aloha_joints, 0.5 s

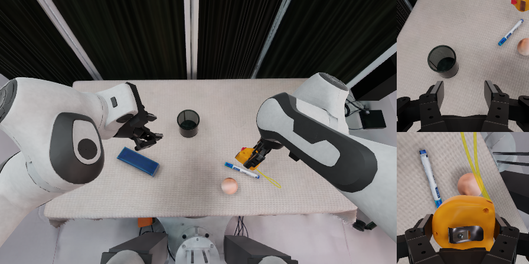R joints 4 -6 1 -144 22 120 69, 376 -148 177, -29 31 -91, -77 48 41, 65. L joints -10 -32 7 -155 -34 136 40, 416 152 303, 25 -46 -85, -91 -40 -5, 48. Camera 199 35 847, 36 -1 -93, 4 -100 3
[-0.174, -0.561, 0.115, -2.712, -0.592, 2.382, 0.706, 0.56, 0.075, -0.101, 0.011, -2.505, 0.392, 2.087, 1.202, 0.76]

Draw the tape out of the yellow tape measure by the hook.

[-0.326, -0.468, 0.174, -2.731, -0.915, 2.573, 0.821, 0.40, 0.102, 0.113, 0.039, -2.262, 0.575, 1.947, 1.396, 0.29]
